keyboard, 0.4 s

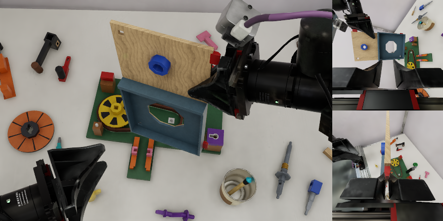R 65 451 263, -87 35 35, 39 7 92, 6. L -80 500 160, 90 15 41, 0 94 -35, 36. Camera 863, 4 90 44, 100 -4 0

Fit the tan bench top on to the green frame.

R> a13 f13 s19 k5 q6 j3 x6 L> x1
